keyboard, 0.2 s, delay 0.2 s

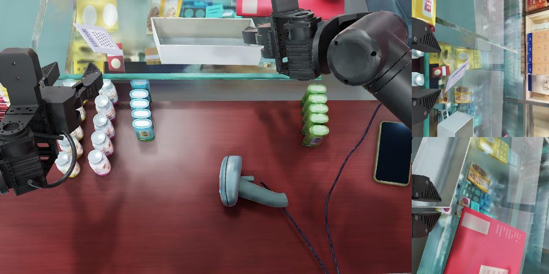R 122 713 519, -19 76 63, 96 0 29, 16. L -223 654 387, -1 58 82, 100 0 2, 57. Camera 868, 2 93 37, 100 -2 0

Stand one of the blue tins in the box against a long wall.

R> d5 r27 s10 i1 e1 z40 L> x1
